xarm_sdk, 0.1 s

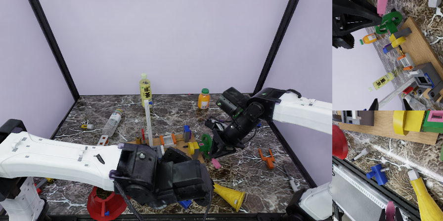R 167 -158 162, -11 48 -87, 24 -84 -50, 10. L 120 -37 218, 78 -29 -55, -41 42 -81, 28. Camera -171 -6 653, 76 1 -65, 0 -100 -1
right.set_servo_cartesian([167.4, -158.3, 162.1, -150.2, -1.1, 15.2])
right.set_gripper_position(85)
left.set_servo_cartesian([120.4, -37.1, 218.2, -124.2, 11.7, -118.5])
left.set_gripper_position(251)

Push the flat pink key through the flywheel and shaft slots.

right.set_servo_cartesian([186.0, -121.3, 196.9, -143.2, -5.6, 9.0])
right.set_gripper_position(0)
left.set_servo_cartesian([114.8, -62.9, 221.3, -122.1, 19.9, -123.4])
left.set_gripper_position(245)
